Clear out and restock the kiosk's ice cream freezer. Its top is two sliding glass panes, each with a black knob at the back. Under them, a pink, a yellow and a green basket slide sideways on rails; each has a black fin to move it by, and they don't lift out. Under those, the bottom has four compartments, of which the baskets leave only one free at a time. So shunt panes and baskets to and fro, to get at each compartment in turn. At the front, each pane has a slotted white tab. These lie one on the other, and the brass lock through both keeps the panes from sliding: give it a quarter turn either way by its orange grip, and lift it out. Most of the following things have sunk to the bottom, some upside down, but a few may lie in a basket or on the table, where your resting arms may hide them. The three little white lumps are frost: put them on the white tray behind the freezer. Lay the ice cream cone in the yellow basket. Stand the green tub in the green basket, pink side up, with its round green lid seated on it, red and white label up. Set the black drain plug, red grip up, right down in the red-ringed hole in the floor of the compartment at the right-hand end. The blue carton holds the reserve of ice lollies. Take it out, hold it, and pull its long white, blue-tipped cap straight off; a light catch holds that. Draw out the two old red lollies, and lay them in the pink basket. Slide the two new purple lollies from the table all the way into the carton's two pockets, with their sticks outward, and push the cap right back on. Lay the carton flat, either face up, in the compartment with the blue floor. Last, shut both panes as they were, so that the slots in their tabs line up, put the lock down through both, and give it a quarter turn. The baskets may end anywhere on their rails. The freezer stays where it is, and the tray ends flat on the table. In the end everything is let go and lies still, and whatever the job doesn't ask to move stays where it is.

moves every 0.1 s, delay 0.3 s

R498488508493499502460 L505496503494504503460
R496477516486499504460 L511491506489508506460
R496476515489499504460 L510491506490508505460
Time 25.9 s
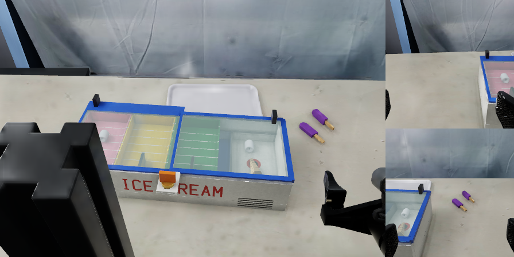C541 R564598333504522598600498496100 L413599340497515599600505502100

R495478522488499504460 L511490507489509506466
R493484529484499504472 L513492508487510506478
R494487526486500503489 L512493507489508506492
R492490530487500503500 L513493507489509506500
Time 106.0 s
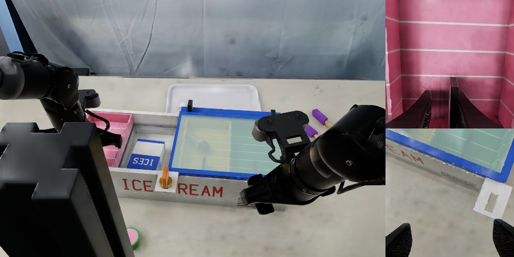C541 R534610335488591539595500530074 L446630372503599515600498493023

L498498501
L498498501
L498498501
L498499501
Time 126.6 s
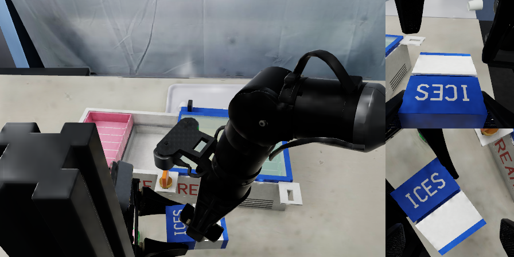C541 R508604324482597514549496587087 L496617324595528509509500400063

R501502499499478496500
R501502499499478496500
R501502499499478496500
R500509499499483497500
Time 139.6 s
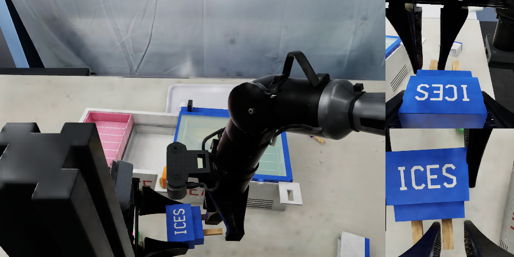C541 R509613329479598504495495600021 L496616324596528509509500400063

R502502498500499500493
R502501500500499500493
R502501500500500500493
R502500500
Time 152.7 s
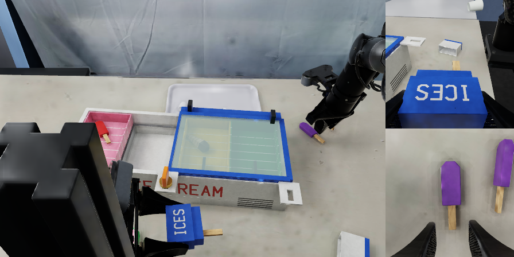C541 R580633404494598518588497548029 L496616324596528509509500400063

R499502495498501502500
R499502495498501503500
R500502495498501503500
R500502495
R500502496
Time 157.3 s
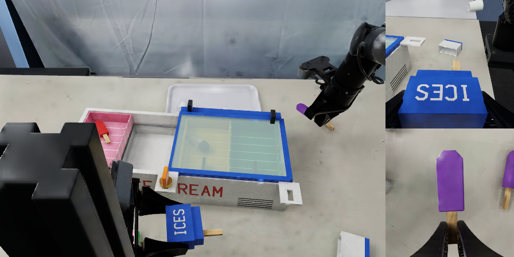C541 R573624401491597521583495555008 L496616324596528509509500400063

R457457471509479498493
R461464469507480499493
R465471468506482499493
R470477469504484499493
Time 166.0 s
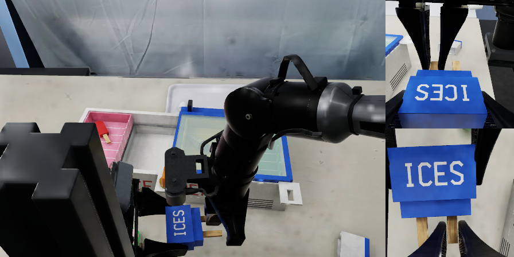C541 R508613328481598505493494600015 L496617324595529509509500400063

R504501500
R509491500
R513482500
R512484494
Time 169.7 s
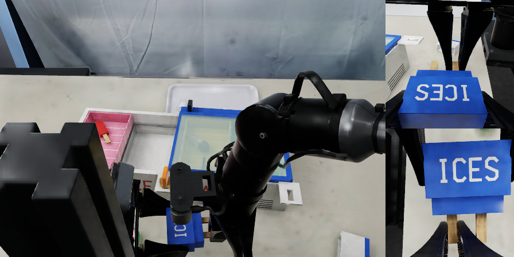C541 R510614321480598503494495600008 L496617324595529508508500400063

R529500504
R541501504
R547500504
R532489515503501500493
R516479525505503502493
R495468534507506504493
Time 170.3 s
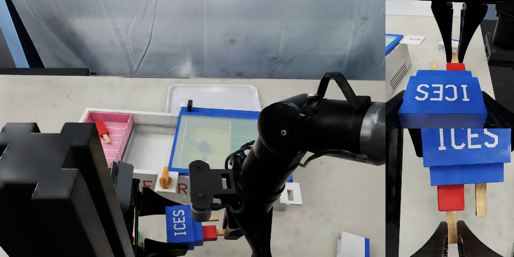C541 R518614322478598504494495600008 L496617324595529509509500400063

R481460541509508505493
R473459542508509506493
R472460542507510506493
R471461541507510505493
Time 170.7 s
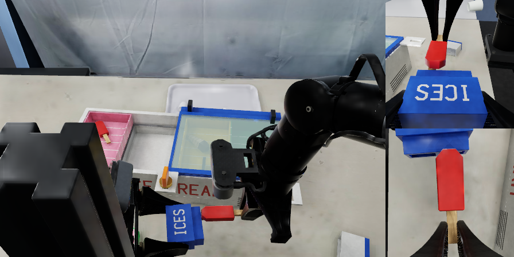C541 R523610328477597507497492600008 L496616324596528509509500400063

R470461540507510505493
R469462540506511506493
R468462540506511507493
R470467536505510506493
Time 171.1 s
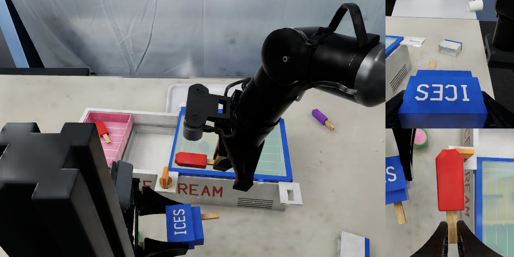C541 R511596344470593520510483598008 L496616324596528509509500400063

R472471532504509506493
R476476527503509505493
R476478526502509505493
R474479527502509506493
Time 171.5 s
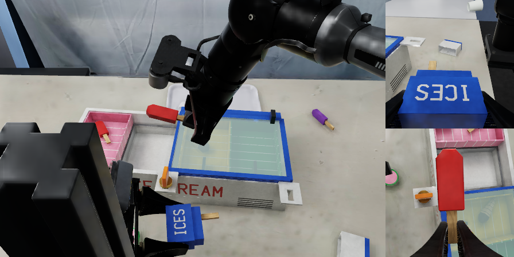C541 R499586357465589528522478595008 L496616324596528509509500400063

R475480526502509506493
R473484526502510506493
R471487526501511506493
R471489525500511506493
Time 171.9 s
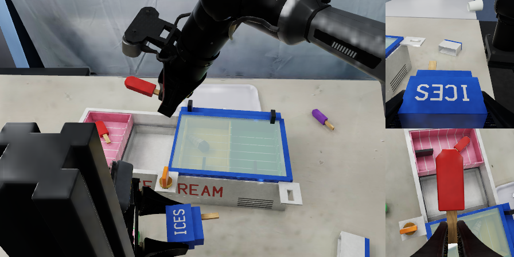C541 R489581365462587533532479592008 L496616324596528509509500400063

R470495524499512506493
R470501523498513505493
R472504521498513505493
R474512517496513504493
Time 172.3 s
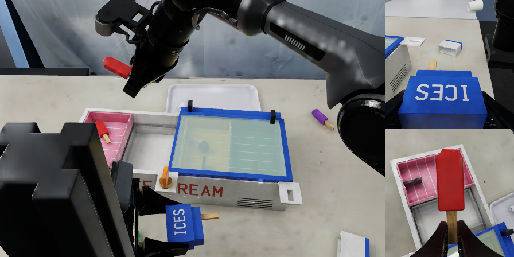C541 R478579373460584537544482588008 L496616324596528509509500400063

R476518514495513503493
R478519512495512502493
R482524510495512501493
R484527507495512500493
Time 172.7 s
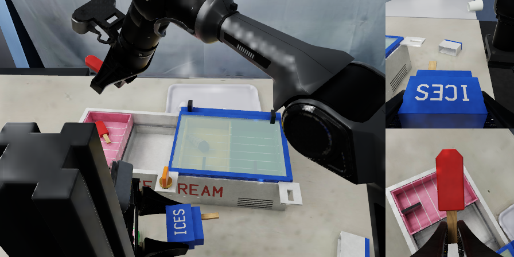C541 R467585379461584538556489582008 L496616324596528509509500400063

R486527506495511500493
R488528505495511499493
R491530503495511498493
R493529502495511498493
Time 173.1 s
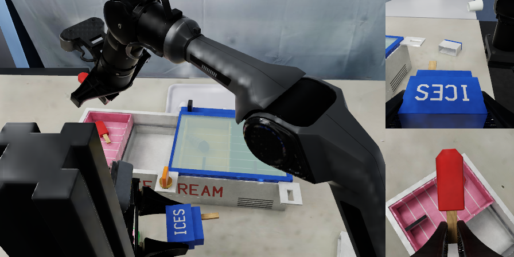C541 R459596381465587535565496575008 L496616324596528509509500400063

R494530502496510498493
R495529502497509498493
R496527503498508498493
R497515505500506499493
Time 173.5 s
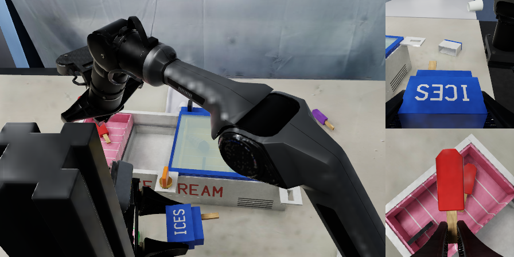C541 R455610380471590532573500568008 L496616324596528509509500400063

R497509507502503501493
R497505509503502502493
R498506510504501502493
R499508509503501500493
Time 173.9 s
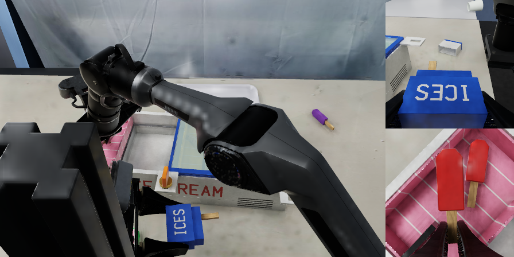C541 R453622379477593528578501562008 L496616324596528509509500400063

R500507507
R501504507
R500500507503501501493
R500499507503501501493
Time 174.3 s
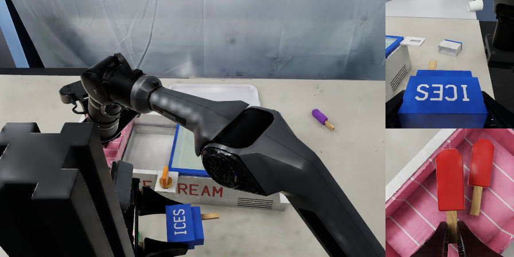C541 R452626380476593529579501562008 L496616324596528509509500400063

R500501507
R501501506
R501498506
R501496505
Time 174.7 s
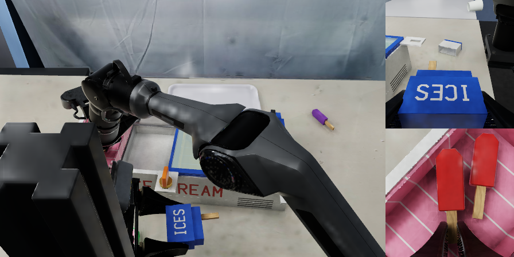C541 R452629381476593529579501561008 L496616324596528509509500400063

R502496505
R502496505
R502496505
R502496505
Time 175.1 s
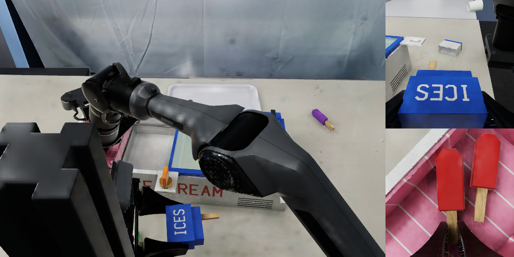C541 R451630381476592530579501561008 L496616324596528509509500400063

R502496504
R502497504
R501497503
R500497502
R500497502
R500497501
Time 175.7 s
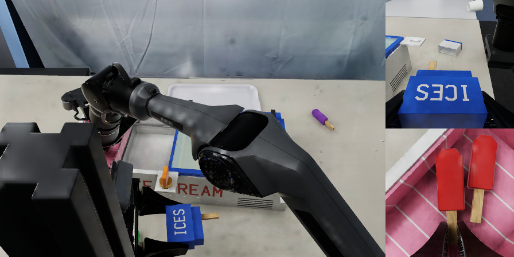C541 R452630382477592531579500561008 L496616324596528509509500400063

R500498501
R501498501
R501498501
hold
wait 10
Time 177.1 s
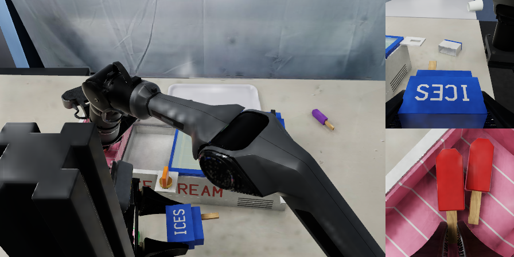C541 R452629382476592531579500561008 L496616324596528509509500400063

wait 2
R500500500500500500516
R500500500500500500516
R499500500500500500512
hold
R499500498
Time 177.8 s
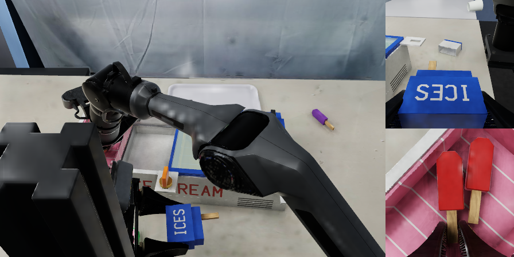C541 R452629382477592531579499561017 L496616324596528509509500400063

R499500498
R503480497
R508460496
R516459508501501501506
R522467521502502501507
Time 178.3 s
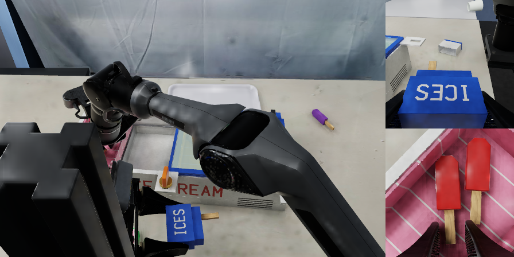C541 R452629382477592531579499561023 L496616324596528509509500400063

R526481531502503501500
R529490534502503500500
R529491534
R527491532502502500500
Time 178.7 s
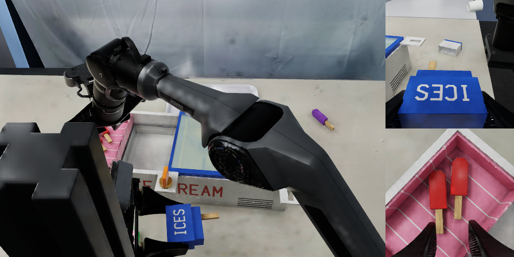C541 R456617386476591534580499560029 L496616324596528509509500400063

R528491531
R530495530501502500500
R530497529501502500500
R532498529501502499500
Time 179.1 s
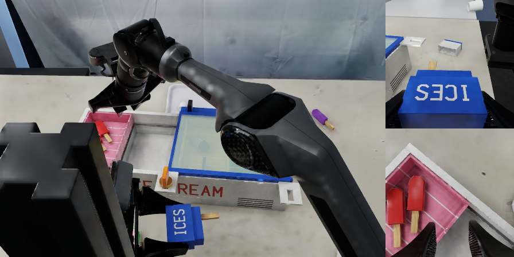C541 R465613397476589538582498557029 L496616324596528509509500400063

R532497529502502499500
R532497528
R534499526501502499500
R536500525500502499500
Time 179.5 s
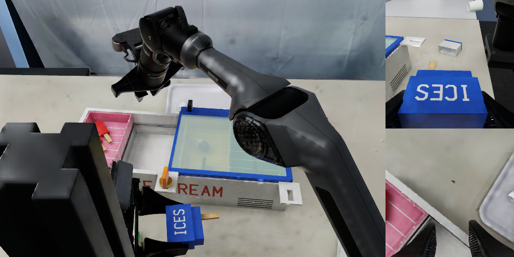C541 R475610407477588541584496554029 L496616324596528509509500400063

R536501523500502499500
R537502522500502498500
R539503521500502498500
R538504520500502498500
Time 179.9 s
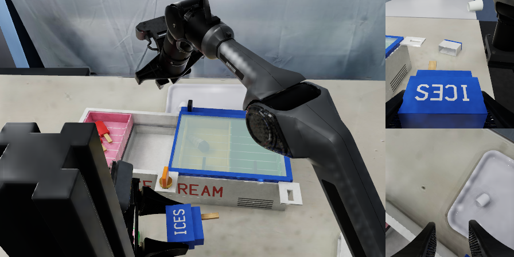C541 R487608416479587544585494552029 L496616324596528509509500400063

R539505518499502498500
R541506516498502498500
R540508515498502498500
R541510512497502497500
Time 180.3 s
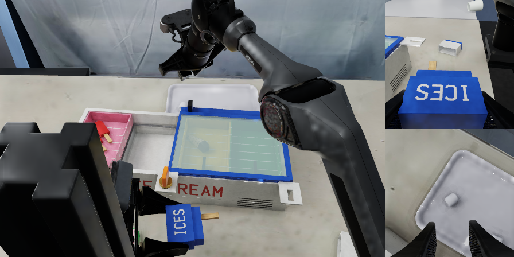C541 R499608423482587546587492549029 L496616324596528509509500400063

R542512510496502497500
R542514508496502497500
R543517506495502497500
R543518504494502498500
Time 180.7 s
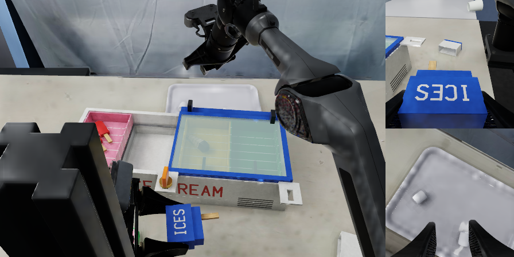C541 R513607428485587547588490547029 L496616324596528509509500400063

R542514504495502498500
R542515501495502498500
R543517498494501498500
R541517497494501498500
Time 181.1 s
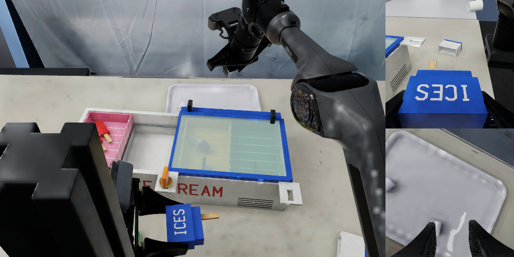C541 R527610431489589545589489544029 L496616324596528509509500400063

R542514497494502499500
R541513496495502499500
R540515494494502499500
R540517491493501500500
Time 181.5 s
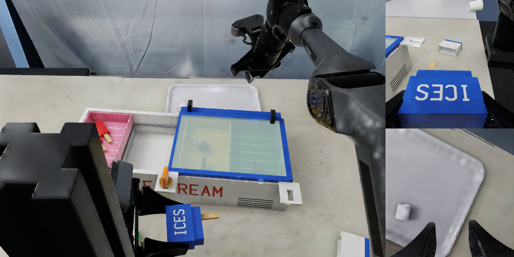C541 R541615431493591540590489543029 L496616324596528509509500400063

R541517490493502500500
R539518489493502500500
R539518487493502500500
R539518486493501501500
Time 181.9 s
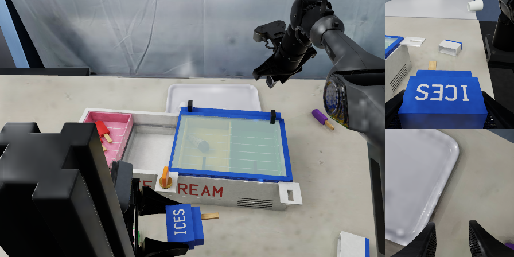C541 R554619429495593536591489541029 L496616324596528509509500400063

R538517485493501501500
R537517484493501501500
R536518483493502501500
R533518483493502502500
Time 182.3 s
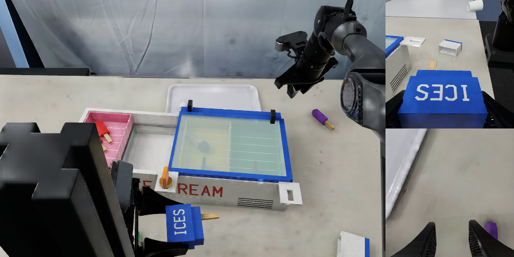C541 R568624426496595530592491539029 L496616324596528509509500400063

R523514486494501502500
R519513487495500502500
R515514487495500502500
R514514487495500502500
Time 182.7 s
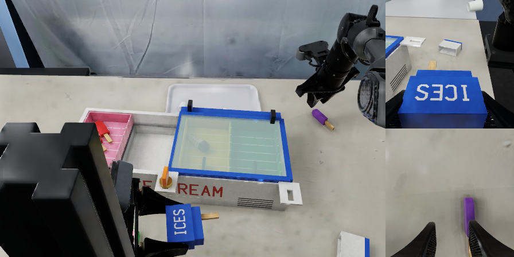C541 R580628422497597525593493537029 L496616324596528509509500400063

R513512489496501502500
R511510491496501502500
R508509492497500502500
R507509493497500502500
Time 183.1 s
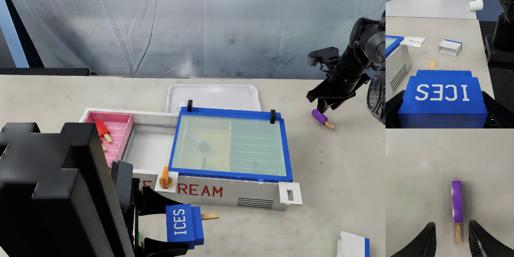C541 R585631419496597522593495536029 L496616324596528509509500400063

R506510492497500502500
R506510493497500502500
R506510493497500502500
R504508495497500502500
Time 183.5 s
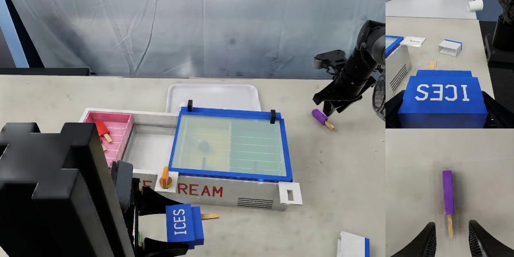C541 R588631417496598521593496536029 L496616324596528509509500400063

R501508495497500502500
R500508496497500502500
R499506496498500502500
R499506496498500502500
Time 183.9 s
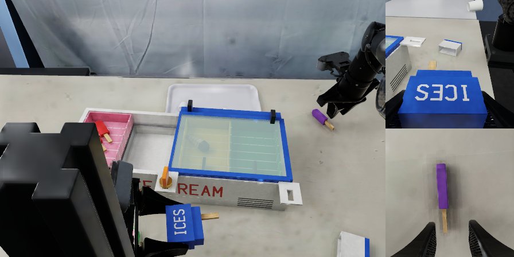C541 R590632416496598520594496535029 L496616324596528509509500400063

R499506496498500502500
R499505496
R499505497
R499503498
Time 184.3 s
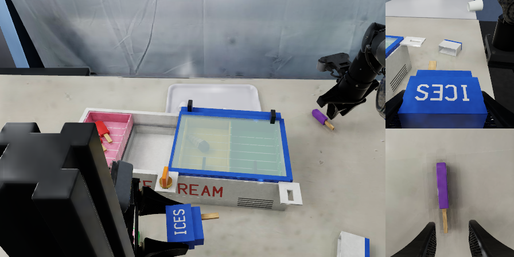C541 R590633416496598520594497535029 L496616324596528509509500400063

R500502499
hold
hold
hold
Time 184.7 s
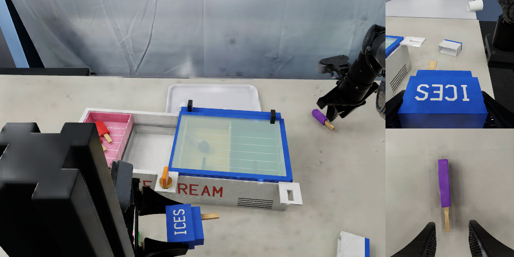C541 R590634415494598518594499535029 L496616324596528509509500400063

R491502513506499503500
R482505525512499505500
R482505527513499505500
R483512524510499503500
R484517519506499501500
R487514513503499500500
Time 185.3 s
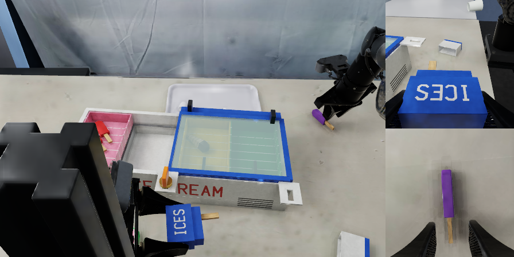C541 R588635419491597524594500535029 L496616324596528509509500400063

R491508508
R490498504
R488491503
R485489501
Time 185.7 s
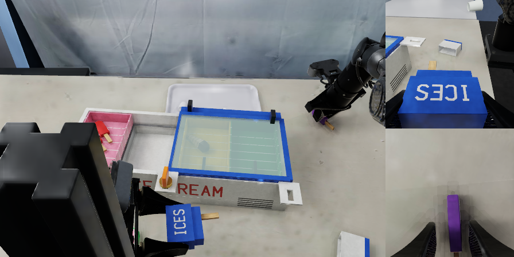C541 R585641423489595528593500536029 L496616324596528509509500400063

R483487500503500500500
R491486494
R500486489502500499500
R502488493
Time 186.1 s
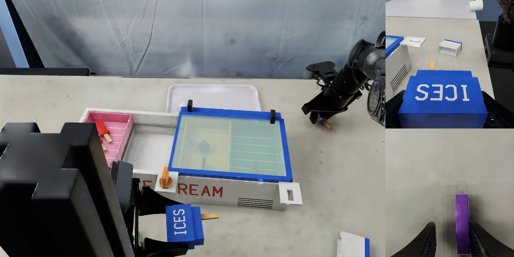C541 R582641422488595528593501536029 L496616324596528509509500400063

R507489493
R509490493502501499500
R510490492
R507490496
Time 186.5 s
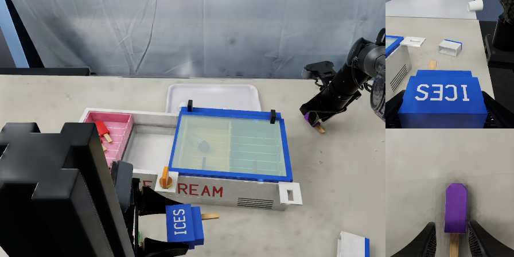C541 R581639418488596527593501537029 L496616324596528509509500400063

R505490498502500498500
R505491498
R505491497
R507492496
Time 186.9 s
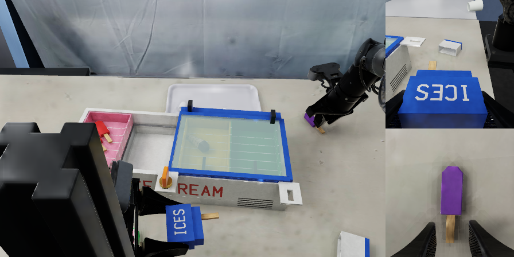C541 R583638414488596526593502536029 L496616324596528509509500400063

R508492496
R507492497
R505492500
R503492503
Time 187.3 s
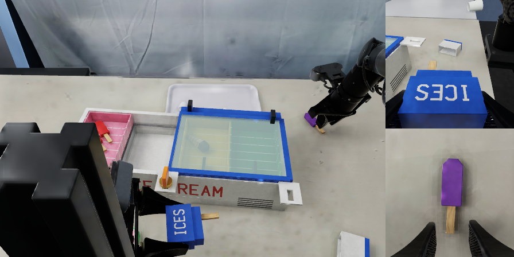C541 R584637412488596526593502536029 L496616324596528509509500400063

R501493504
R501493504
R501493504
R501493504
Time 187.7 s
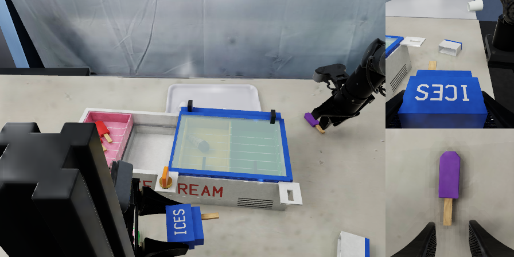C541 R585637411489596526593501537029 L496616324596528509509500400063

R501495503
R501497502
hold
hold
hold
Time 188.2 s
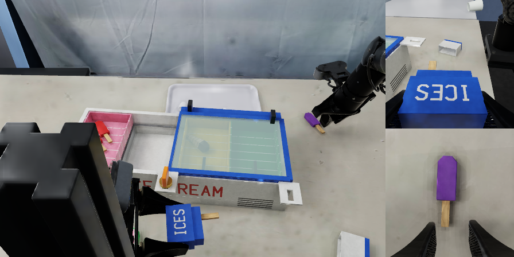C541 R585635412490596528593500536029 L496616324596528509509500400063

R496504500497505499500
R492508501494509498500
R492512502495508498500
R493516502496504499500
R496518500497501499500
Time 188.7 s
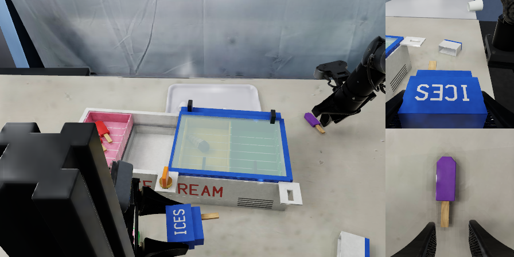C541 R585635412491596528594500534029 L496616324596528509509500400063

R498516501
R499514502
R498514501
R498515501
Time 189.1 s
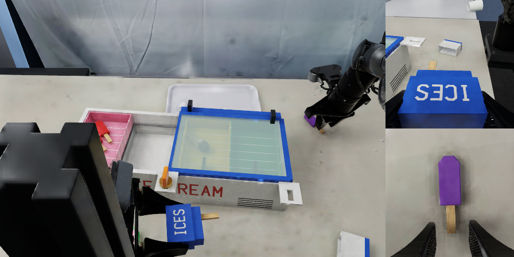C541 R583638412493597525596500529029 L496616324596528509509500400063

R497515500
R497512499
R497509499
R497508499
